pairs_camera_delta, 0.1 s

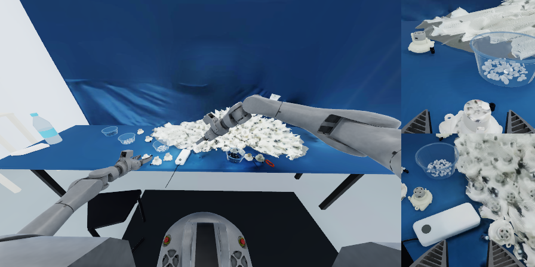R -3 52 736, -51 42 75, 65 -38 65, 43. L -414 177 838, 13 -9 99, 99 8 -13, 83. Base. Camera 589, 0 -86 -51

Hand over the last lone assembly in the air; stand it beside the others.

R: position x=+0 y=+0 z=+0 rotation rx=+0.0 ry=-0.1 rz=-0.1 grip=+2 | L: position x=-4 y=-21 z=-19 rotation rx=+0.4 ry=-0.2 rz=-0.3 grip=+1 | base forward=+0 left=+0 turn_left=+0.0
